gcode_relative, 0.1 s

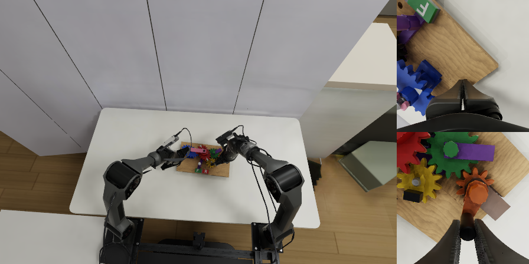R 328 -128 84, 11 8 -99, 61 -80 0, 13. L 335 103 33, 29 -19 -94, -55 77 -32, 0. Camera -95 6 1091, 49 0 -87, 3 -100 1

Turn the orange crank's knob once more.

T1 G91 G1 X3.2 Y8.9 Z-0.2 A-0.1 B0.3 C0.1 S0.0
T2 G91 G1 X0.0 Y0.0 Z0.0 A-0.2 B0.0 C0.3 S0.0
